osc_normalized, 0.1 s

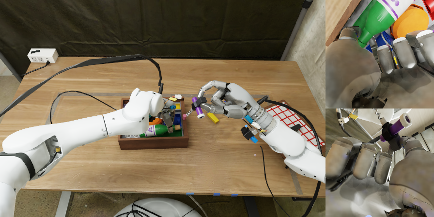R 426 -121 381, -24 97 -5, -95 -24 -19, 12, tips -59 -154 224, -57 -175 225, -31 -147 129, -10 -149 125, 9 -156 118. L 523 -44 78, -36 2 -93, 93 -1 -36, 18, tips -49 151 216, -49 180 218, -20 149 122, 1 151 118, 20 157 110. Camera 26 -13 889, 59 0 -80, -1 -100 0

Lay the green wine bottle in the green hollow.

[0.000, 0.000, 0.000, 0.000, 0.000, 0.000, 1.00, 0.000, 0.000, 0.000, 0.000, 0.000, 0.000, 0.000, 0.000, 0.000, 0.000, 0.000, 0.000, 0.000, 0.000, 0.000, 0.002, -0.003, -0.012, -0.002, -0.002, -0.001, 1.00, 0.000, 0.000, 0.000, 0.000, 0.000, 0.000, 0.000, 0.000, 0.000, 0.000, 0.000, 0.000, 0.000, 0.000, 0.000]
